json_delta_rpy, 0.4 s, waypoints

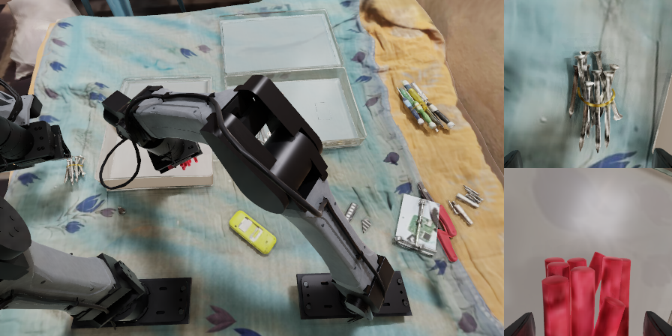R 319 142 34, 32 -11 -94, 36 -91 22, 57. L 266 395 128, 26 8 -96, 26 -96 -1, 68. Camera -31 1 615, 48 -4 -88, -3 -100 2

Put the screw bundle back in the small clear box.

{"right": {"position": {"x": -5.8, "y": 1.6, "z": 37.8}}, "left": {"position": {"x": 17.8, "y": -0.1, "z": -74.8}, "rotation": {"roll": -0.2, "pitch": 0.7, "yaw": 0.1}}}
